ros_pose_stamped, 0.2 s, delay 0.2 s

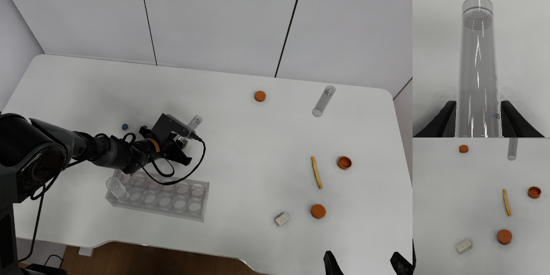R 110 -281 262, 86 12 -50, 12 -99 -4, 100. L 413 81 18, 62 -35 -70, -50 -87 0, 29. Camera 19 -49 749, 49 6 -87, 13 -99 0
right_pose: {position: {x: 0.1096, y: -0.2813, z: 0.2615}, orientation: {x: -0.865, y: -0.041, z: -0.498, w: 0.048}}
right_gripper: {position: 0.0998}
left_pose: {position: {x: 0.4127, y: 0.0812, z: 0.0177}, orientation: {x: 0.890, y: -0.238, z: 0.376, w: 0.099}}
left_gripper: {position: 0.0290}

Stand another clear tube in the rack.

right_pose: {position: {x: 0.1096, y: -0.2814, z: 0.2616}, orientation: {x: -0.865, y: -0.041, z: -0.498, w: 0.048}}
left_pose: {position: {x: 0.4111, y: 0.0812, z: 0.0218}, orientation: {x: 0.890, y: -0.239, z: 0.375, w: 0.100}}
left_gripper: {position: 0.0214}
